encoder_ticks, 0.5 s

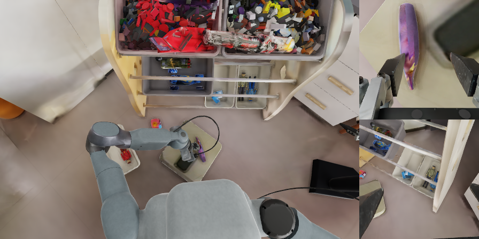R joints -152 34 138 90 54 -31 -78, 295 -578 689, 72 37 -59, 47 -88 1, 101. L joints -5 -69 89 -92 19 0 40, 300 -52 134, -8 -30 -95, -18 94 -28, 55. Camera 102 48 1452, 29 -3 -96, -9 -100 0
321,2439,3619,3072,2659,1699,1156,101,1988,1265,3065,998,2268,2046,2501,55

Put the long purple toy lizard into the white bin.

321,2439,3619,3072,2659,1699,1156,101,2005,1225,3059,1033,2266,2049,2501,55
